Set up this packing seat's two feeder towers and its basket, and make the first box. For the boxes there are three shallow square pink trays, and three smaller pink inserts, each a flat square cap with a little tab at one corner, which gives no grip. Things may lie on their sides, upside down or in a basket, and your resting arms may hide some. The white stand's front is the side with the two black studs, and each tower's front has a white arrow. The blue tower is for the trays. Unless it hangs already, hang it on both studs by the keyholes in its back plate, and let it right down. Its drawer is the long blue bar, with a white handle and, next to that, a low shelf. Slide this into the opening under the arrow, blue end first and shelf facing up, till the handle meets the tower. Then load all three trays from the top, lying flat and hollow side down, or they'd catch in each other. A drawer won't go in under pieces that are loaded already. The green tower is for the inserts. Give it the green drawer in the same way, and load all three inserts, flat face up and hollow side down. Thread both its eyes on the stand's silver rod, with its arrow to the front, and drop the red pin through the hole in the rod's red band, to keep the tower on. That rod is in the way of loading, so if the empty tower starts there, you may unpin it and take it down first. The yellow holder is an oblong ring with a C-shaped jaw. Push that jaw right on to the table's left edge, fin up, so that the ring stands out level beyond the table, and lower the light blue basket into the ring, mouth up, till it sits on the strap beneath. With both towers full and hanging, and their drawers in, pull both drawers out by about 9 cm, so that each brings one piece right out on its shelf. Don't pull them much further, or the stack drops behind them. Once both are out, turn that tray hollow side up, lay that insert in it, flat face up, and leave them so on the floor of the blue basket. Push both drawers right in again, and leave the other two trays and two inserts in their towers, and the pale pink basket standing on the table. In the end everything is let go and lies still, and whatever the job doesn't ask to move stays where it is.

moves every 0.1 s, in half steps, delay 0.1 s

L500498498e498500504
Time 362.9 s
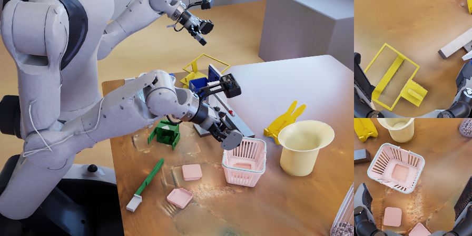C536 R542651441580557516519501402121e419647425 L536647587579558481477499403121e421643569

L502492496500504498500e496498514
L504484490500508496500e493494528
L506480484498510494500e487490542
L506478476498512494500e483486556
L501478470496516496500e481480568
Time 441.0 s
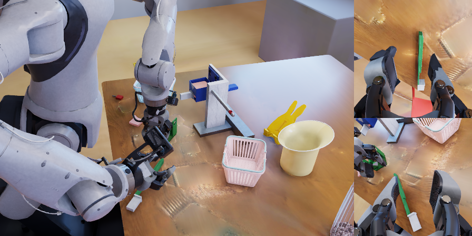C536 R495661419560536572560539430046e405579366 L486689469501600500591499458042e487595544

L498518478
L498514482e488524484
L500512482e488524486
L498512482
L498510484
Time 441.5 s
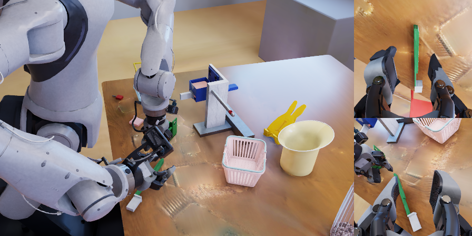C536 R495661419560536572560539430046e405579366 L486692465501600500591499458042e484599539

L500508488
L500508488
L500510490
L498510490
L498506494
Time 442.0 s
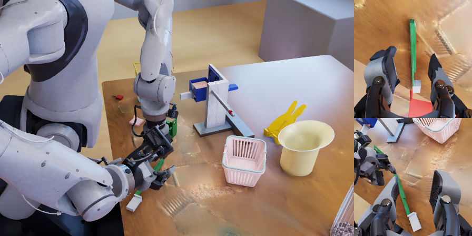C536 R495661419560536572560539430046e405579366 L486694462501600500591499458042e483600536

Le496512502
Le496510504
hold
hold
hold
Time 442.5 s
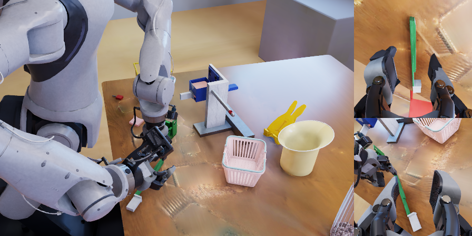C536 R495661419560536572560539430046e405579366 L485694462501600500591499458042e482602535

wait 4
L500522500
L500538500
L496536500
L496528500
L496526498
L496526498e484526496
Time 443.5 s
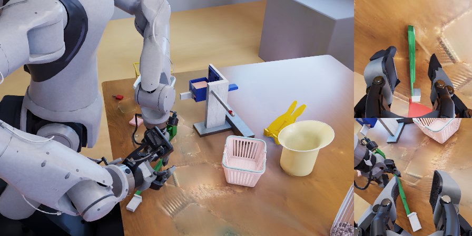C536 R495661419560536572560539430046e405579366 L486703462502600500591499458042e480606534

L496520498e484528498
L494516498
L498510500
L498510498
L496512498
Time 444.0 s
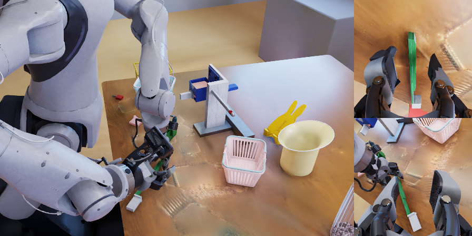C536 R495661419560536572560539430046e405579366 L486706462501600500591499458042e477609534

L496514498
L496512498e486518498
L498506498e488516500
L494502498
L500500500500500500460
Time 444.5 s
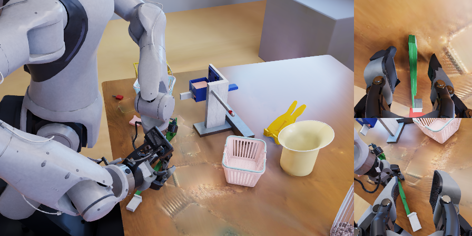C536 R495661419560536572560539430046e405579366 L486708462501600500591499458042e476611534

L500500500500500500460
L500500498500500500470
L498500498500500500489
L500500500500500500491
L498500500500500500491
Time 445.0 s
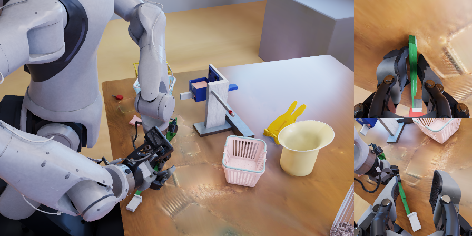C536 R495661419560536572560539430046e405579366 L486708462501600500591499458009e477610535

L498500500500500500491
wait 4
L500468500
L500436498
L518418494492510486491
L530418495485520472491
L540432501479526460491
L542444501477530454491
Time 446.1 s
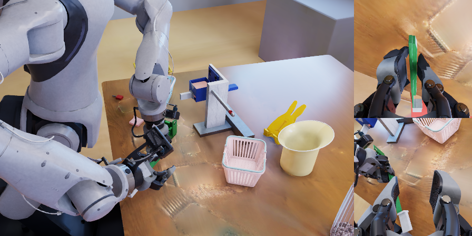C536 R495661419560536572560539430046e405579366 L491691461518598490584480450009e482604543

L540454505479534454491
L540454503479534454491
L542454505477532454491
L540454505477532454491
L540456507479532454491
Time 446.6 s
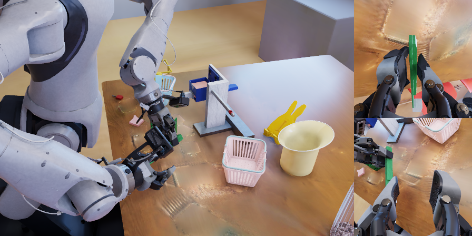C536 R495661419560536572560539430046e405579366 L502679461549578461550438439009e488596556

L538456507479532454491
R478510510 L540456507481532454491
R458522523 L540458507481530454491
R435532537 L536464507483526462491
R425536544 L530474507487522468491
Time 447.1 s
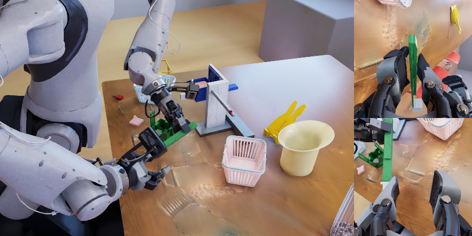C536 R486665424560536571561538430046e405578366 L511666462560543432501415448009e489590564

R421538548e510492498 L522486506494512482491
R423538546e522496494 L510500506500502494491
R431532543
R443526535
R470512521
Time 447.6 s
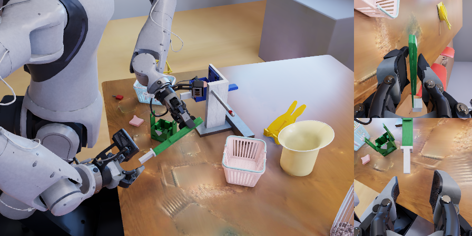C536 R472673432560536571560538430046e407578366 L513665463560539430495414449009e489589566

R488504510
hold
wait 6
R512506514
R523510526
R521506528
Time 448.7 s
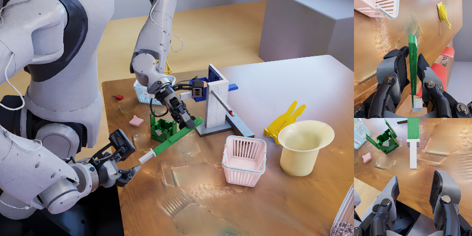C536 R473675436560536571560539430046e412580365 L513665462560538430495414449009e489589566

R516506524
R514508520
R512508520
R508506516
R508506512
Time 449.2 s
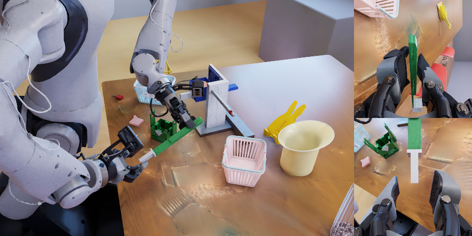C536 R476676440560536571560539430046e421582364 L513665462560538430495414449009e489589566

R504504506
R504504506
R506506506
R508508508
R506508506
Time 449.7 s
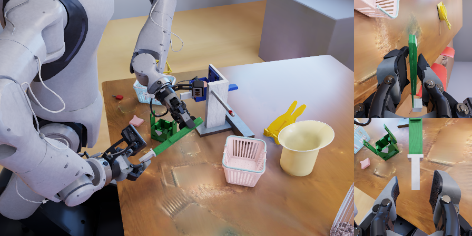C536 R478676442560535571560539430046e426583364 L513665462560538430495414449009e489589566

R500506504
R498504500
R498502498498502502460
R498502498500502502460
R500500498500500500467
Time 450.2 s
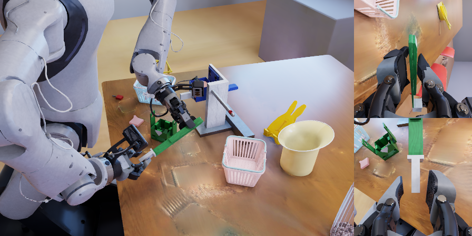C536 R478677443560536571560539430014e429583364 L513665462560538430495414449009e489589566

R500502498500500500486
R500502498500500500489
R500502498500500500489
R500502498500500500489
hold
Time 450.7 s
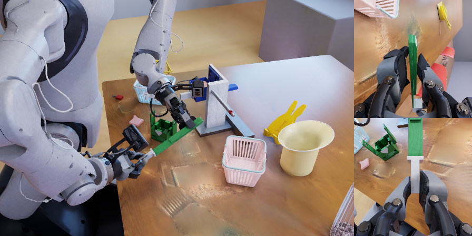C536 R478677443560536572560539430011e429583364 L513665462560538430495414449010e489589566

hold
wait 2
L500500500500500500516
L500500500500500500516
L500500500500500500514
hold
